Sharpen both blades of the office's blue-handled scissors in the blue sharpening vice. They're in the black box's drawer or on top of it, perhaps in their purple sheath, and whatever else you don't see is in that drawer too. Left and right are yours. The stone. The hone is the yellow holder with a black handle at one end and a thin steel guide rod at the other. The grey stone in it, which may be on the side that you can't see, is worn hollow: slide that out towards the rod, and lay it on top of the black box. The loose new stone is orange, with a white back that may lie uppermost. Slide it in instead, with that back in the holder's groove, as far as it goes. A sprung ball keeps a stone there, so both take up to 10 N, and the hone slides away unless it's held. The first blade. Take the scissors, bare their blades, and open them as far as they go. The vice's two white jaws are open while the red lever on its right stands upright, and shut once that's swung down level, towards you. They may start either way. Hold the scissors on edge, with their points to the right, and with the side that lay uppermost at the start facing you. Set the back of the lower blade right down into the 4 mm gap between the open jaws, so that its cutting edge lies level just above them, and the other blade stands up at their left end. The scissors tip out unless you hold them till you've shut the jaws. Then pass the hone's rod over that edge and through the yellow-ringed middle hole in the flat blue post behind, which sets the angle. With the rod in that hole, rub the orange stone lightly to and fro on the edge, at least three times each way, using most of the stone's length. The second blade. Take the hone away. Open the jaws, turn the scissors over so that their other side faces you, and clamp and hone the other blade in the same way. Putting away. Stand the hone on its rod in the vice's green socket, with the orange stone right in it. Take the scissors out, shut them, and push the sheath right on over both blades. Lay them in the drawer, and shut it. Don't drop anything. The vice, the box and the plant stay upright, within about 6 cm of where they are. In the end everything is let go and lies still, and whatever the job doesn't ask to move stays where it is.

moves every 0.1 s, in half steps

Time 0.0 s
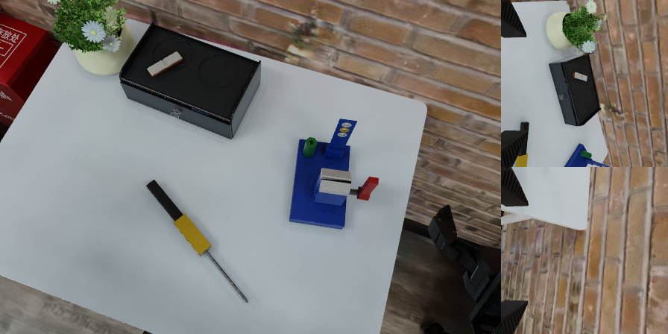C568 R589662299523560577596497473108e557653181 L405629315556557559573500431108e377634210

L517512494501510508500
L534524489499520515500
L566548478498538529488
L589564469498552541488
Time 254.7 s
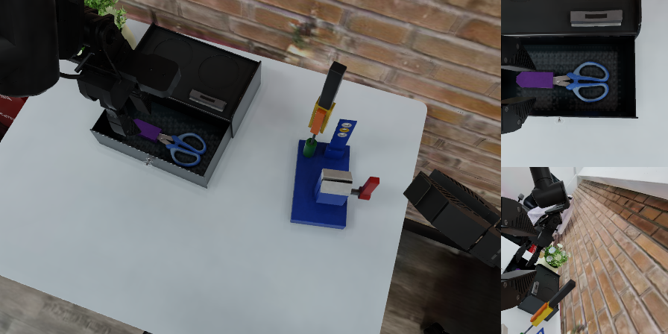C568 R538596287436522574563571533044e607571157 L446669343504599511461512409032e385568290

L537490414536502482485e416544439
L542500401535504481479
L541500402536504482485
L530502421527502486483
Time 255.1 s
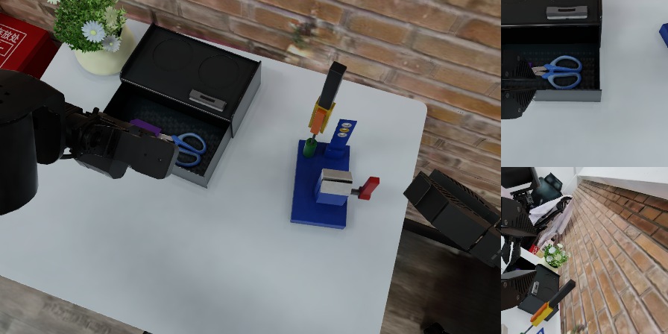C568 R538596287436522574563571533044e607571157 L454668326516591538464541416007e372577279

L522502439517504489490
L509502473509502495500
L503504486
hold
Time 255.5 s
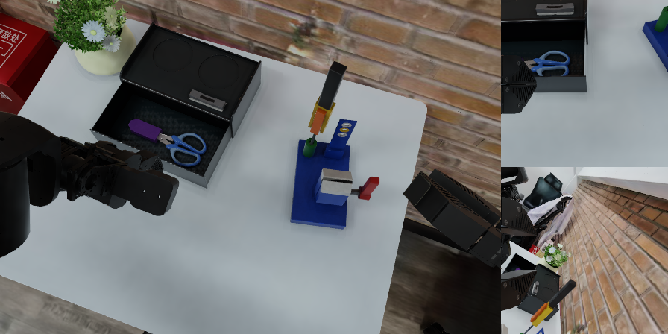C568 R538596287436522574563571533044e607571157 L456669320519589542464547419000e370581277

hold
hold
L498516501
L500534500
L503554508
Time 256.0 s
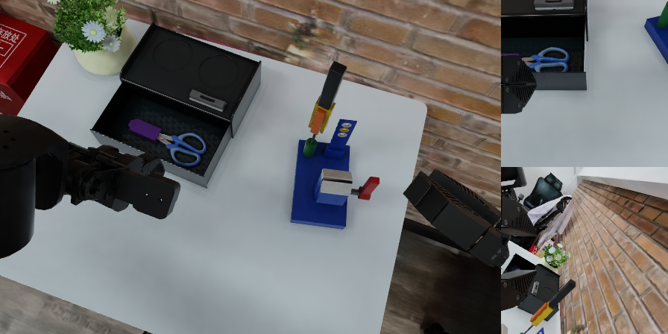C568 R538596287436522574563571533044e607571157 L456673321520588543464547419000e372580279

L506564517
L512540538
L522514554
L528498571
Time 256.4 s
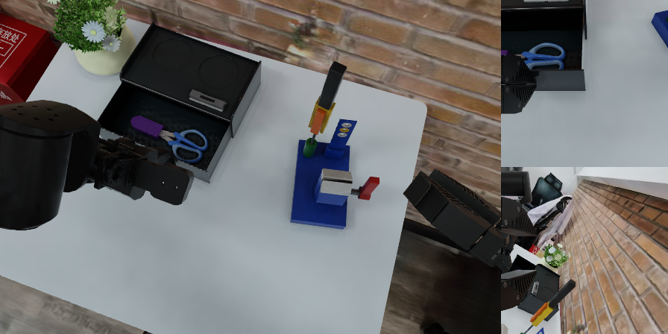C568 R538596287436522574563571533044e607571157 L460680328519589542464546419000e379578287

L528498571
L527498567
L527498567
L525498563
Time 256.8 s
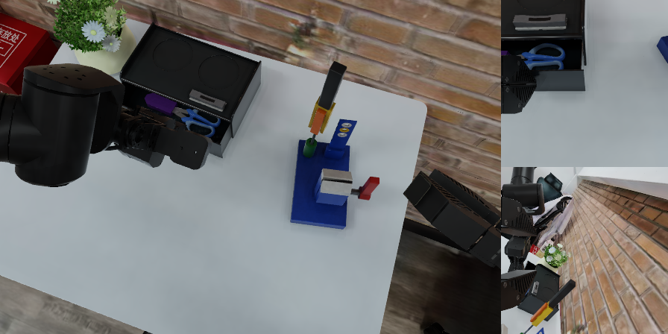C568 R538596287436522574563571533044e607571157 L465680340519589542464546419000e386576292

L523500562
L517500545
L511500530
L509500520
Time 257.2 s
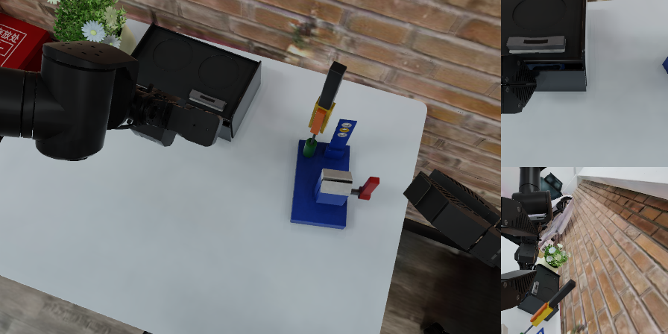C568 R538596287436522574563571533044e607571157 L469680350519588542464547419000e391575296

L508500521
L499488503500500500514
L493478486502500499508
L485462465502500499513
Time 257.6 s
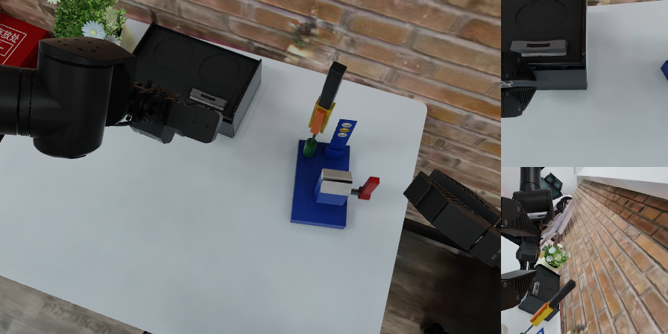C568 R538596287436522574563571533044e607571157 L468677348519588543464547419008e390575295

L478454451500500500509
L479448448500500500517
L481448449500500500513
L486460462502502499513e463508469
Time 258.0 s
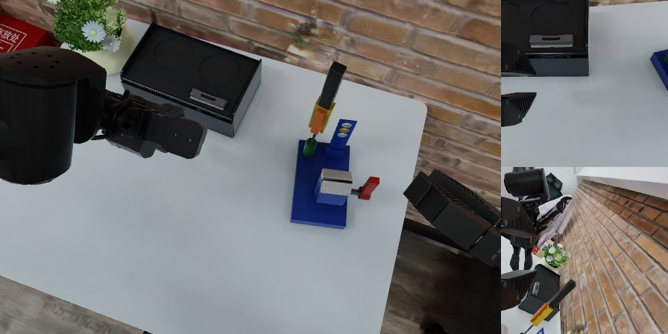C568 R538596287436522574563571533044e607571157 L464668339518589542465546419023e382573289

L490470474502502499508e470510477
L496486484
L501494497
hold
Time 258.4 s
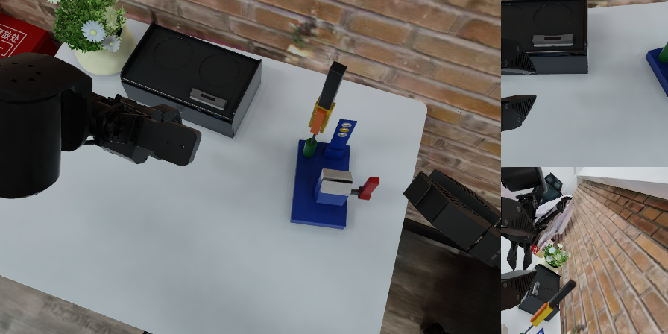C568 R538596287436522574563571533044e607571157 L463665335519588543464547419030e379574286

hold
hold
hold
hold
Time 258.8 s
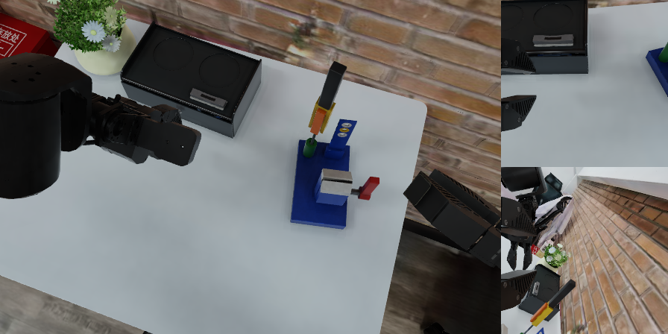C568 R538596287436522574563571533044e607571157 L462665335519588543464547419030e379574286

hold
hold
hold
hold
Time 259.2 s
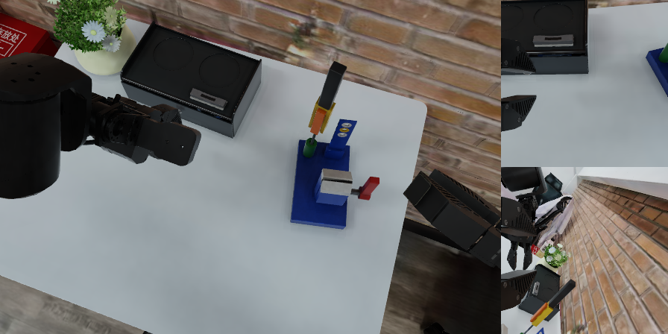C568 R538596287436522574563571533044e607571157 L462665336519588543464547419030e379574286

hold
hold
hold
hold
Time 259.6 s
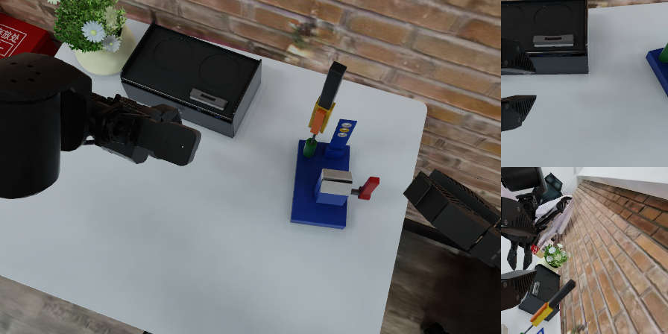C568 R538596287436522574563571533044e607571157 L462665336519588543464547419030e379574286

done
